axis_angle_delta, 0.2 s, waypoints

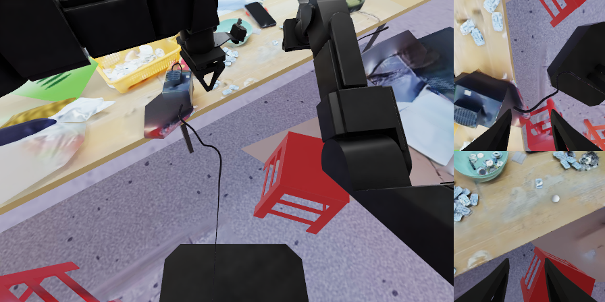R 776 -162 120, 61 9 -79, 15 -99 0, 40. L 603 79 142, 0 1 -100, -87 -50 0, 44. Base. Camera 219 24 479, 49 0 -87, 0 -100 0

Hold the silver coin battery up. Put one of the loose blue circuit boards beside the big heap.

right position: 0.0 0.0 0.0; gripper: 4.0
left position: 0.0 0.0 0.0; rotation: 0.57 -0.82 0.01 0.1; gripper: 4.5
base: 0.8 0.6 -0.6
